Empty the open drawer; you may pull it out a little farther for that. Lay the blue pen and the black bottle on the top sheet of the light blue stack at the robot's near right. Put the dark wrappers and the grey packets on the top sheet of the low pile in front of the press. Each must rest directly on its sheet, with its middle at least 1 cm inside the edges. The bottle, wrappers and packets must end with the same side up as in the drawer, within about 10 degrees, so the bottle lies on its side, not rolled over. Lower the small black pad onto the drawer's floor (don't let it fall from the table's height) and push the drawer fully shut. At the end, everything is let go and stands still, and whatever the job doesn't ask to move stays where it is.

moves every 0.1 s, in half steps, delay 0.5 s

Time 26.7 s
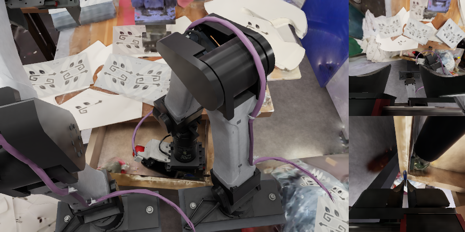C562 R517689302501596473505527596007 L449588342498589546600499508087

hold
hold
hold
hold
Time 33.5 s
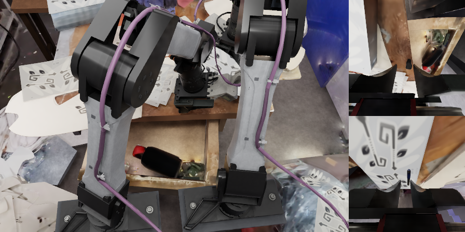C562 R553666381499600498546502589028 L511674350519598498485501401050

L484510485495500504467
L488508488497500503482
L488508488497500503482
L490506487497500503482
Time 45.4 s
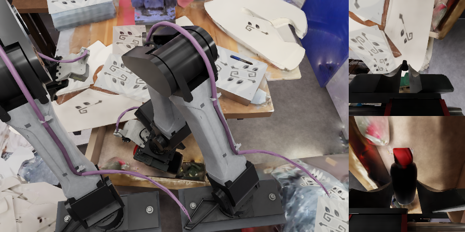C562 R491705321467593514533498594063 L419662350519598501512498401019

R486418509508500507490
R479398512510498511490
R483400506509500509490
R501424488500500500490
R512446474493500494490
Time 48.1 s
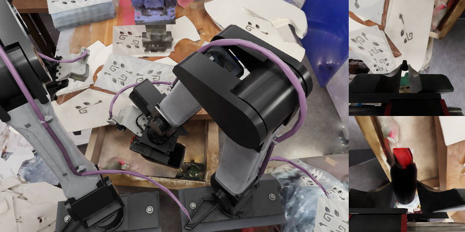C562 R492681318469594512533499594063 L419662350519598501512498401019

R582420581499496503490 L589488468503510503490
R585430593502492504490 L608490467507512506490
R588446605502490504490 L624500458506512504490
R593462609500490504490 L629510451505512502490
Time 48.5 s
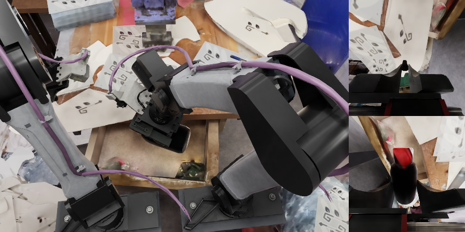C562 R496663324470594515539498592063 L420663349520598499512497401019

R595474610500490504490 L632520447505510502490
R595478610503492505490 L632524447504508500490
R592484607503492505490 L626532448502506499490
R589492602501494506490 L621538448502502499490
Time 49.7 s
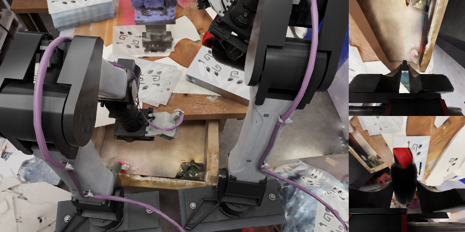C562 R541639370473595518548497588063 L474681327518598500486502401019

R500560480488498508490 L507580486494498501490
R501546482490500507490 L508564494
R501538482491500509525 L512542512
R501536484491500509525 L512532516
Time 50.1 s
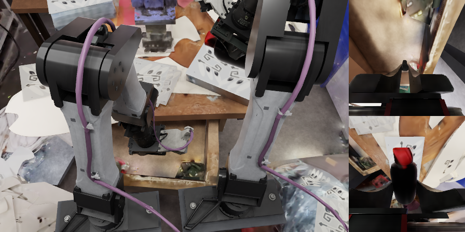C562 R543645374473594521547494588063 L479699323518598499488501401019

R501536482490500507522 L512518512
R501536482490500507500 L512508512
R499522489492500506500 L512504512502500499516
R500502500497498503500 L512504512502500499516
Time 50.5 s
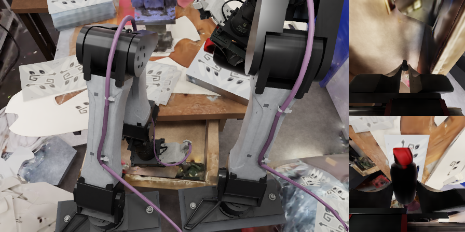C562 R543649374473594519546495588064 L478713319517598495489497401019

R501464511 L512504512504500498513
R501436517506500499500 L510502513
R504418527511500499500 L509486515
R502412523511500499500 L508470518505500497500
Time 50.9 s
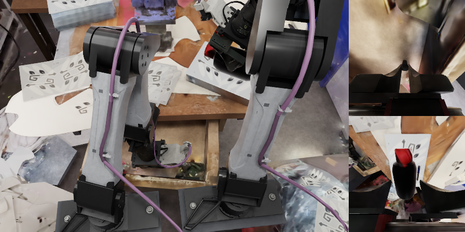C562 R543651373471594518547498588086 L478716320517598495489497401019

R500420513506500499500 L508448523507500497500
R500430509506500499500 L509430533512500497500
R500450504 L496424520509500500500
R499464503506500499500 L479426503506500504500
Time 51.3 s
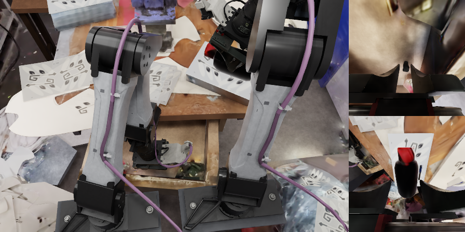C562 R543648372470594515546501589086 L479716321517598496489498401033

R500468504 L448424489504502514510
R501468506506500499500 L421422486506504522510
R502468508508500498500 L407430495508508527512
R501470511508500498500 L405442495509512529506
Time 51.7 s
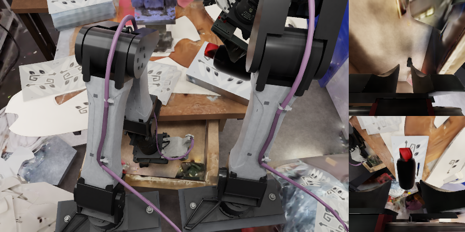C562 R543640373470594514546502589086 L480709324518598498489500401033

R501470511508500498500 L420468493506514526506
R502474508508500498500 L432488492504514522500
R500480504506500499500 L452508491501512517500
R501486502 L467518491501510513500
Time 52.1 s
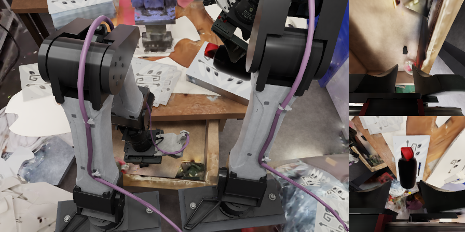C562 R543640372469594512546504589086 L473697320513599496490497401044

R501490502 L478516490500506509500
R500496500 L482508484496504506500
L483502488498502505500
L485500492
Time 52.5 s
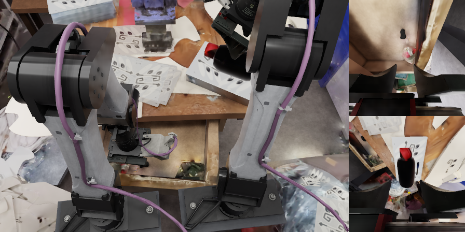C562 R543638373470594514546502589086 L463693320502600498487499401051

L487500491
L487500491
L490500492
L494500496
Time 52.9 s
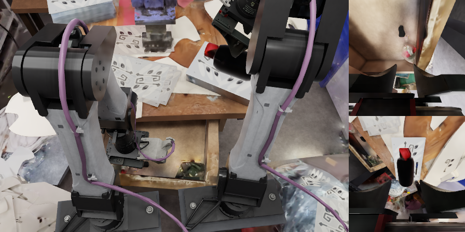C562 R543636373470594516546500589086 L461695320500600499484499401051

hold
hold
hold
hold
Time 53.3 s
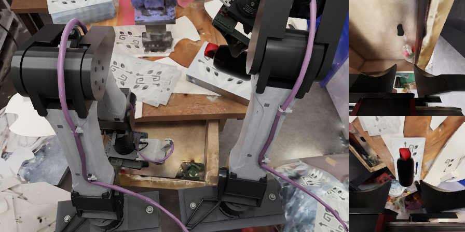C562 R543636373470594516546500589086 L460695319498600499483498401051

L497514499
L493528499
L493544490
L494550483
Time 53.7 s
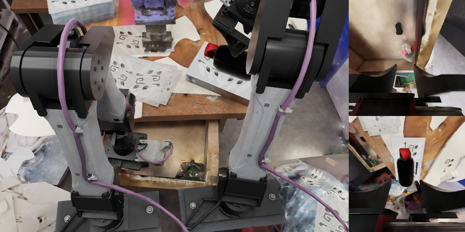C562 R543636373470594516546500589086 L460695319497600499483498401051

L498546486494502501500
L499540489
L503528507
L506518522
L507512530
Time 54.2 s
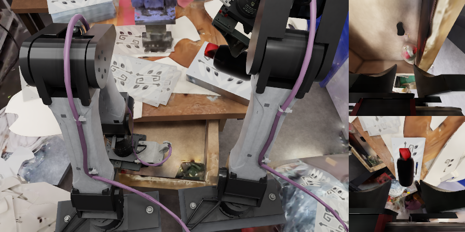C562 R543636373470594516546500589086 L459700320498600501484500401051

L509508538
L508504527502500499521
L507504515499500498521
L507502506497500499512
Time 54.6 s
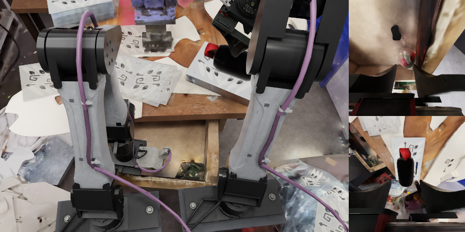C562 R543636373470594516546500589086 L458706319497600499483498401051

L507502506
L507502506
L507502506
L506514504
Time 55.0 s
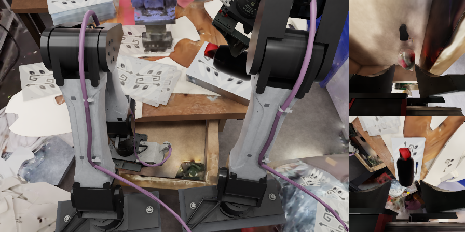C562 R543636373470594516546500589086 L458707323497600500483499401065

L505526502
L504534498
L503534503
L503522503
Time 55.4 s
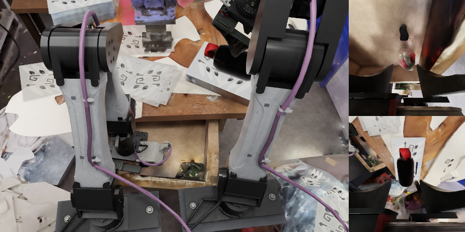C562 R543636373470594516546500589086 L458707323497600499483499401071

L505510496
L503504492499500498460
L503502492499500498460
L504502494499500498460
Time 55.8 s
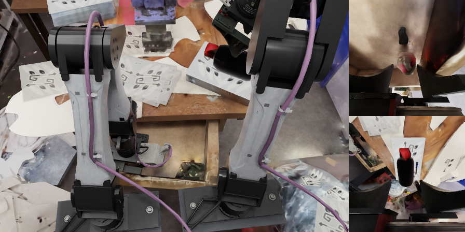C562 R543636373470594516546500589086 L458712323497600498483497401071

L504502494499500498460
L505502496500500500460
L504502498502500499460
L503486503
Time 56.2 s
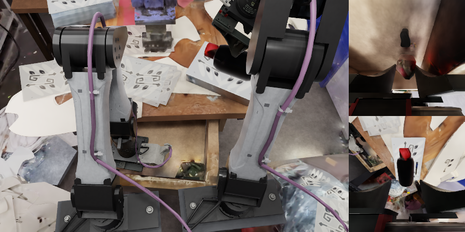C562 R543636373470594516546500589086 L458713324497600498483498401050

L503472507505500497490
L503440516510500498490
L504410522513500499490
L502398528514500498490
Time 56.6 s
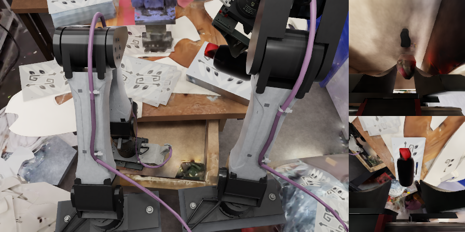C562 R543636373470594516546500589086 L459714324497600499483498401045

L501398526514500498490
L500420500504500498490
L499440483496500500490
L498466486
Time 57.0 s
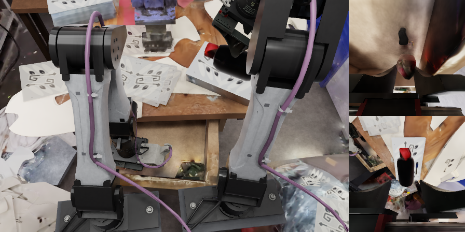C562 R543636373470594516546500589086 L459709323497600499483498401045

L499480498
L499486507
L499488507
L499488507
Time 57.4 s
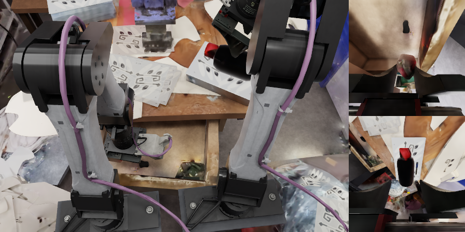C562 R543636373470594516546500589086 L459695323498600500483499401045

L499488507
L499490507
L499494503
hold
hold
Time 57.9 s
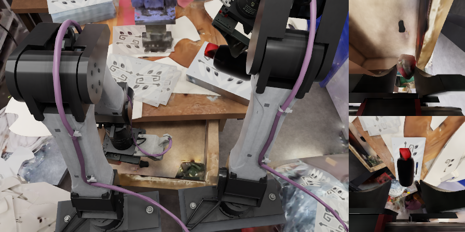C562 R543636373470594516546500589086 L459693321498600497483497402045

hold
hold
L500484509504500500490
L499468518509500500490
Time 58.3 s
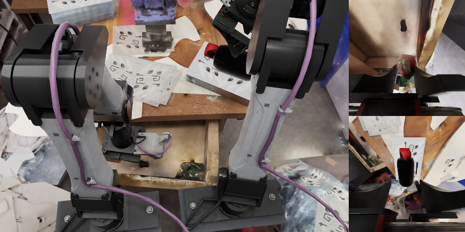C562 R543636373470594516546500589086 L459691322498600499483498401045

L501436535513500500490
L501416546515500500490
L501396568513500500490
L501384583512500501490
L499392593506500499490
L498402600503500501490
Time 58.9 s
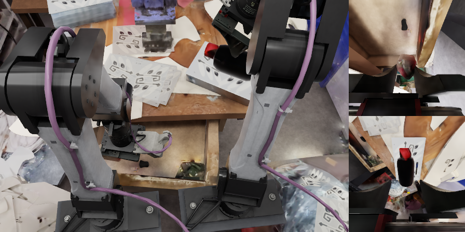C562 R543636373470594516546500589086 L459688322498600500483499401045

R500482504502500499500 L499426622500500500490
R500466509504500498500 L497448636
R494452501504498498500 L496472648
R489440496505496497500 L493482651500498500490
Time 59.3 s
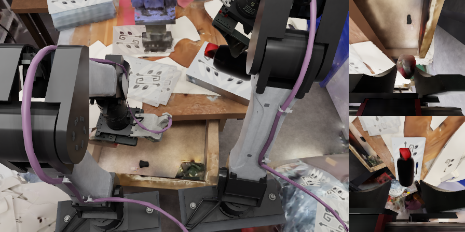C562 R543636373470594516546500589086 L459671328498600500483499401045

R478460471503490497500 L493496651
R468480455502484495500 L492506645
R454524429497478493500 L493520618
R446562413490472493500 L492530596
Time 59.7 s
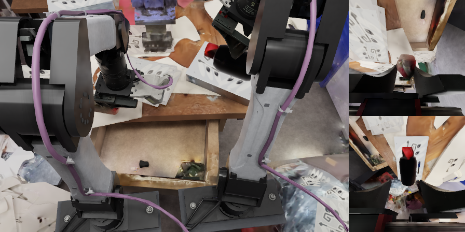C562 R542635371469594513546503589086 L460658347498600499483499401045

R445590406488472492496 L492546559
R448600403488472492500 L490560536
R450604402488472492500 L491570518
R451606404488472492500 L491576513
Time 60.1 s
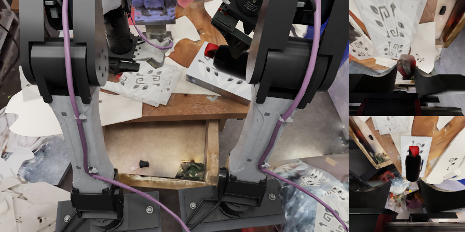C562 R540630364469594512543503590086 L460656370498600499484498401045

R453608409489472494500 L489572501
R456608410489474494500 L490568492492500502490
R460608413489476494500 L490550493494500501490
R461606417487478495500 L489538496494500501490
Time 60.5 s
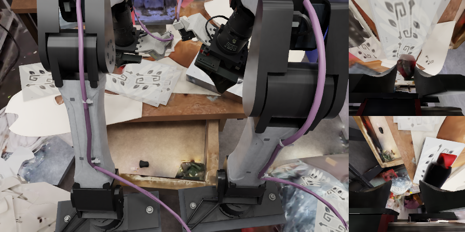C562 R530644347469595502530508595083 L461661379498600500484499401045

R466608421487482495495 L490530498494500501532
R469616419482486495495 L490530498496498500532
R477612427482490495500 L490528498496498500526
R482606438482494495500 L490528498
